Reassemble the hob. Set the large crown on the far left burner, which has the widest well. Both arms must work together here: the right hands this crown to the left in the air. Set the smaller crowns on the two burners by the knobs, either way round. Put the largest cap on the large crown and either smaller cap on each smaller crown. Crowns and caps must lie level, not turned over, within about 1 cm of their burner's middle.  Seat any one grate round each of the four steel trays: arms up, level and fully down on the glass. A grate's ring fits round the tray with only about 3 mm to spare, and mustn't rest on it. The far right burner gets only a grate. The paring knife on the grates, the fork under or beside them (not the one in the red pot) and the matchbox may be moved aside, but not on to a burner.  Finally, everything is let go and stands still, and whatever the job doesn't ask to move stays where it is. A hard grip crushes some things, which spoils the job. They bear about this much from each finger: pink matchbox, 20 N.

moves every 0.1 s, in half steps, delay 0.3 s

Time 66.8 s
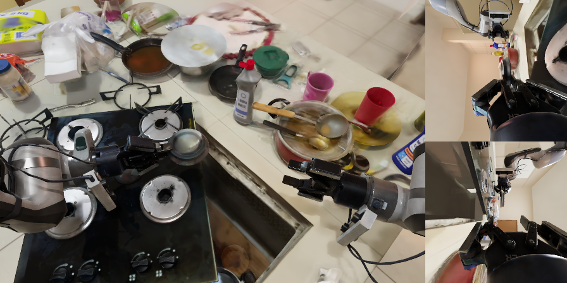C557 R543644323406507535492400499074e589531251 L472644341596505528496600496021e412536265

R562522471517486464500 L419484500495484511490
R549514479513490471500 L436482495496488509490
R553512480513490471500 L434482496496486509490
R556516479515488467500 L428484498497486512490
R564522476517486464500 L418486502496482514490
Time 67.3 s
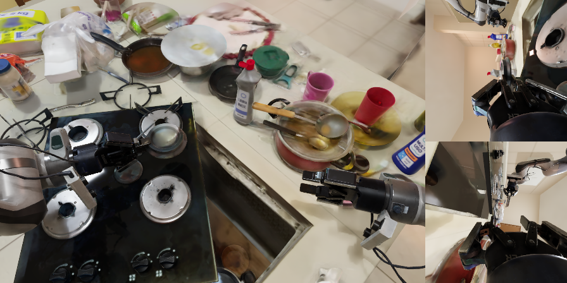C557 R552648319407519530478403493074e591530248 L457644346592509538493600493021e409534262

R552512482515490472500 L437482498498486510490
R557512482515490472500 L435482499496486509490
R559516481514488469500 L432482500496484509490
R567522478516486465500 L419486505495482511490
R554512483513490471500 L438482500496486509490
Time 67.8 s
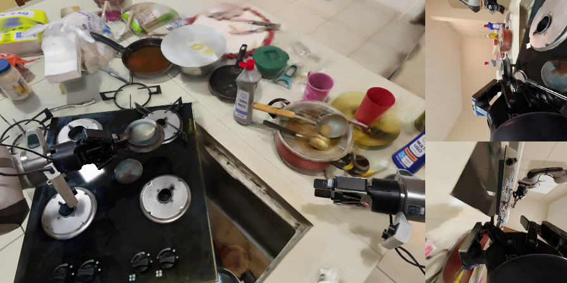C557 R559652317409531527465407487074e591528245 L444645349587514547489599490021e406533260

R556510488513488471500 L434480505498484510490
R558512489514488469500 L430482510498484510490
R565516492516486465500 L418482516495480511490
R553510494515488472500 L438480511496484509490
R555508499515488472500 L434480514499484508490
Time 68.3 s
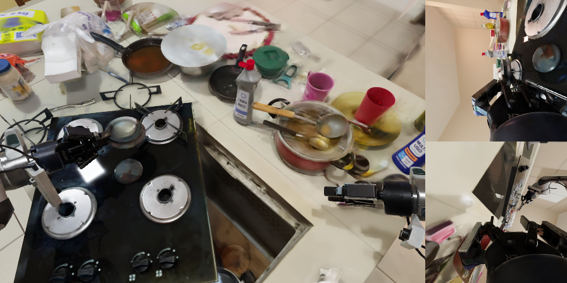C557 R568657315413544523451415481074e592528243 L431647352581520555486598485021e404532258

R557510504514486469500 L431480517498482510490
R565514507516484465500 L418482522498480510490
R552506506512488473500 L435480517499482508490
R551506512515488472500 L432478519499482508490
R553508518514486469500 L426482521497480507490
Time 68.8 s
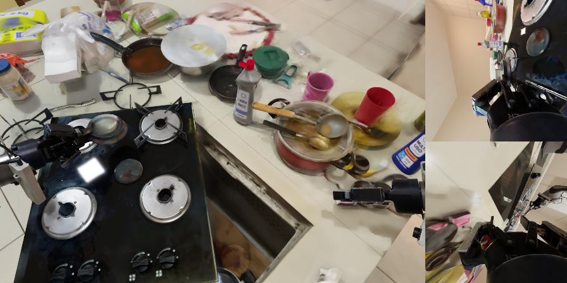C557 R577661316421557521439426472074e592527242 L415648356573527563482596480021e402532257

R559512525516484465500 L415482527497476507490
R546506521513486471500 L434480520499480506490
R546506530514484469500 L433490522499480506490
R550512536513482466500 L428500522499480508490
R552514539514482465500 L427506526499480508490
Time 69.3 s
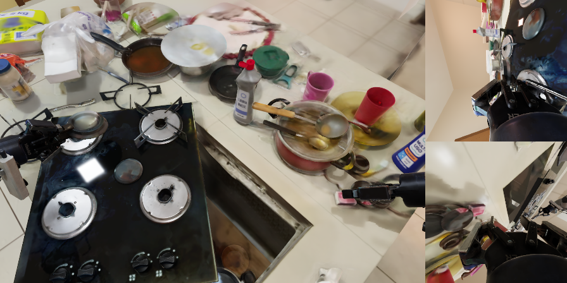C557 R585664319428567521431436466074e592527242 L403648360566531568480595476021e401532256

R562518552515480458500 L444532521499484506490
R569524560516478455500 L464558517501490503490
R556522550512480464500 L481558513499494502490
R558526555513480462500 L491554511
R565532560513478457500 L492542512505498502490
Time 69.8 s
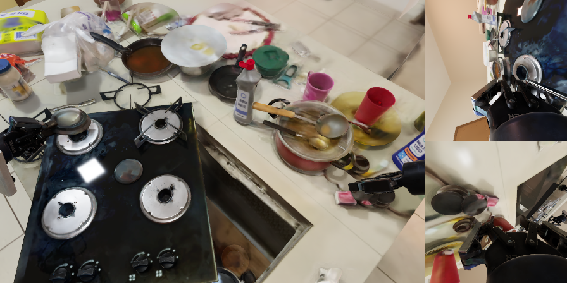C557 R593665326441578522422454457074e590527243 L392650362558534574480594472021e399533258

R558528551510482463500 L497522512507498503490
R557526554510480463500 L499508511509498504490
R557524553511480466500 L500496509510500502490
R559522553512480464500 L500490509510500502490
R545518540508484473500 L501490507510500502490
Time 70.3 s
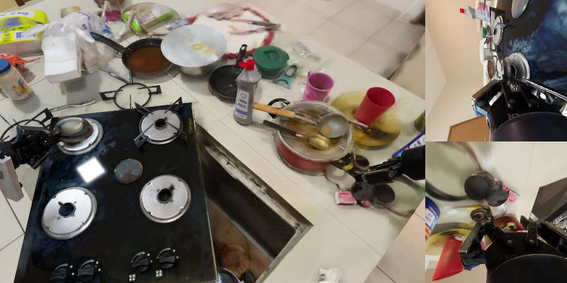C557 R602669335456587523419472449074e589529247 L391660362557537573480593469021e398537263

R539516535507486475500 L501490507510500502490
R536512532506486476500 L500492504507500503490
R536510532507486479500 L501496503
R535508529506488481500
R531508527506488481500
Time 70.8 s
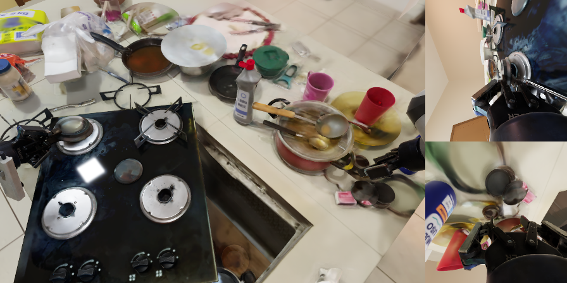C557 R608672342468591524419487444074e588532251 L391659363557535574479594472021e397538264

R530508525506488483500
R528508526506488483500
R528508526504488482500
R527506523503490484500
R522504519504490486500
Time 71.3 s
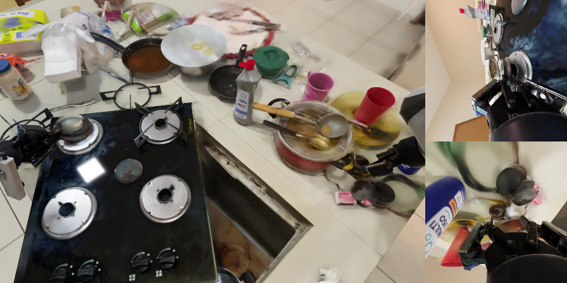C557 R612673345474593526420494441074e588533254 L391659364557534575479594473021e397538264

R518502515502492490500
R517502512502492490500
R515500511502492490500
R515500511502492490500
R511500509502494495500
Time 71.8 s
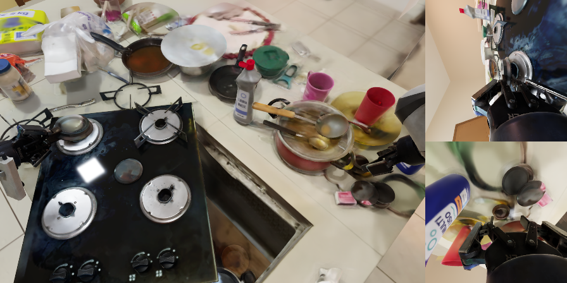C557 R613674346476593526420496440074e588534255 L391659364557534575479594473021e397538264

R506502505
R504502502
hold
hold
hold
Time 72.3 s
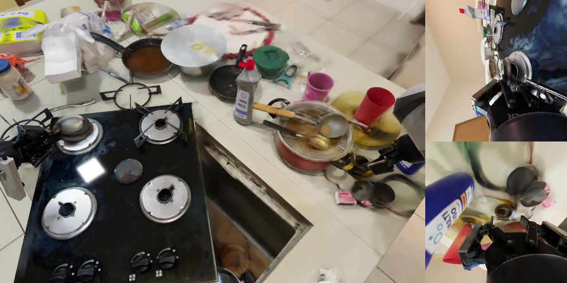C557 R615674348479594527422500437074e588534256 L391659364557534575479594473021e397538264

hold
L501500498500500500534
L501500498500500500534
L501498498500500500534
L500500500500500500525
L498500499500500500513
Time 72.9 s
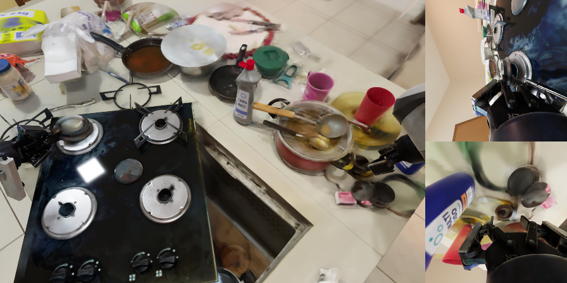C557 R615674348479594527422500437074e588534256 L391659363557534575479594473029e397538264

L498500499
L498500499
L500500500
hold
hold
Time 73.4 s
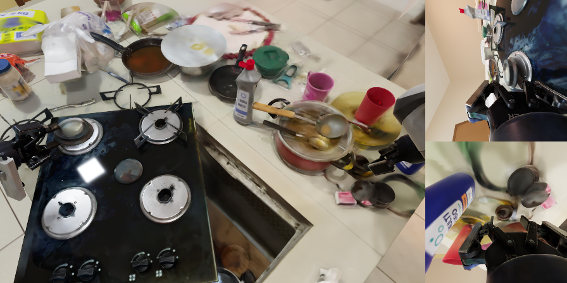C557 R615674348479594527422500437074e588535257 L391659363557535575479594473054e398537263

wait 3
R495520506500506500500 L501504498487500509500
R491542516500512500500 L501510498474500519500
R489556519500514500500 L501514498463500527500
R491566520500514500500 L506506501455502532500
R495562520498510499500 L508498506452502533500
R500552520501508498500 L506494507452500533500
R502542521 L503496508454498534500
R502536519 L500500509455498537500
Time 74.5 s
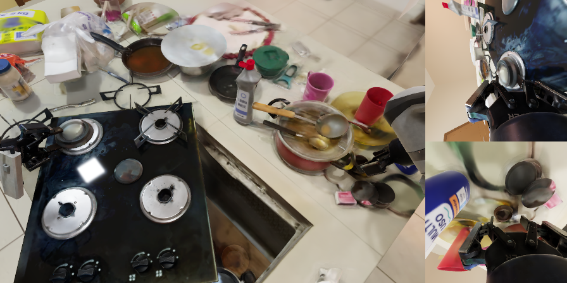C557 R612681349480594527419499441074e588537260 L391664363550558565465582454054e403535262

R502526514 L498502510455498537500
R504520511 L496502514457498537500
R505514509 L487470509459496536500
R505512509 L479442503462496535500
R506510507 L491428491471506535500
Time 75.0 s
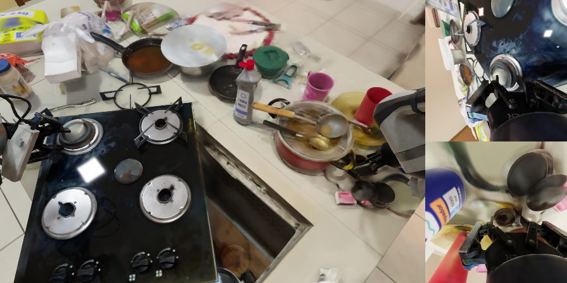C557 R612685351480594527419500442074e588540264 L393666363536583543449556434054e410532259

R504512506 L510424483479516532500
R504512506 L541444473486528526500
R503510503 L563468463490538522500
R501506503 L572484458493542521500
L575490457493546521500
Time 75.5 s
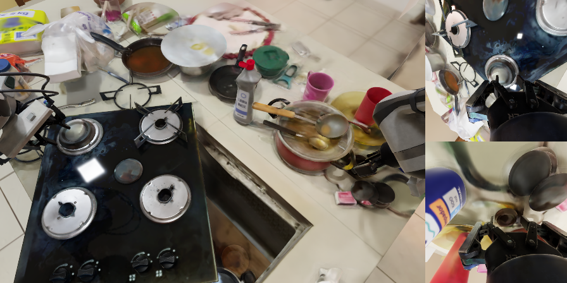C557 R612686352481594528418500443074e588541265 L396658361523594524433533433054e415530256

L574490459495548520500
R500496500 L574486463495550520500
R500496500 L574484463498550519500
R499496497 L573484465498552519500
R499496497 L573484465498552519500
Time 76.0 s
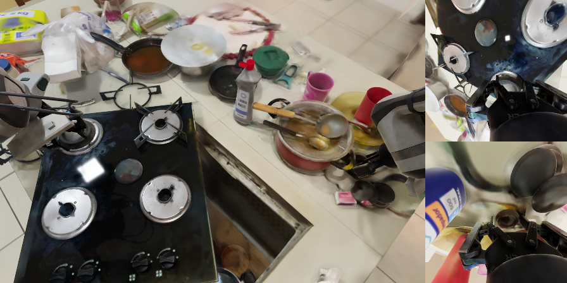C557 R613687352481594528418500443074e588542266 L409659354518597513415523452054e417528251

R499496497 L573484465498554519500
R499496497 L575482466498554519500
R499496497 L574482468499554517500
R499496497 L569482470499550517500
R499496497 L561482473500546515500
